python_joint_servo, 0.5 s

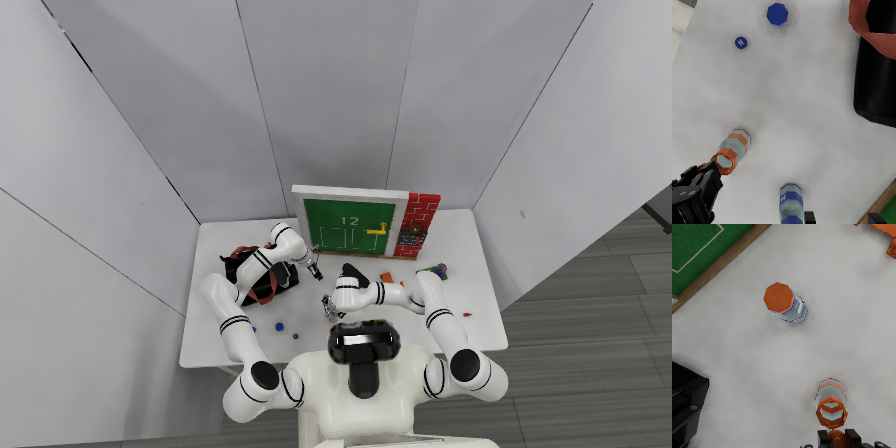R joints 72 121 -124 -85 -133 -95 -49, 269 68 147, 15 15 -98, -68 -71 -21, 17. L joints -62 -86 116 76 106 87 14, 393 112 202, 9 -19 -98, 90 44 0, 45. Camera -85 50 1371, 49 -1 -87, -6 -100 -2
right.servo_j([1.259, 2.105, -2.158, -1.485, -2.325, -1.660, -0.855])
right.gripper.move(0.017)
left.servo_j([-1.075, -1.494, 2.030, 1.333, 1.842, 1.511, 0.242])
left.gripper.move(0.045)

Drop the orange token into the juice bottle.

right.servo_j([1.270, 2.054, -2.267, -1.422, -2.265, -1.524, -0.847])
right.gripper.move(0.000)
left.gripper.move(0.044)
